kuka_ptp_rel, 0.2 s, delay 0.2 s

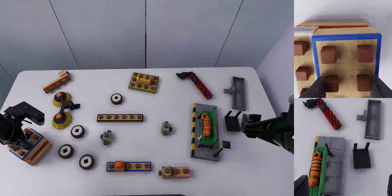R joints -6 38 -41 1 52 -1, 208 -328 285, 70 -6 -72, -10 -100 -1, 77. L joints 20 86 -45 1 52 48, 232 380 99, 0 1 -100, -51 -86 0, 45. Camera 2 -33 704, 55 -1 -83, -2 -100 0

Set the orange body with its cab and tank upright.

R: GRIP(77.8)
L: PTP_REL {A1 0.06, A2 -0.08, A3 0.04, A4 0.00, A5 -0.02, A6 0.06}
L: GRIP(0.0)
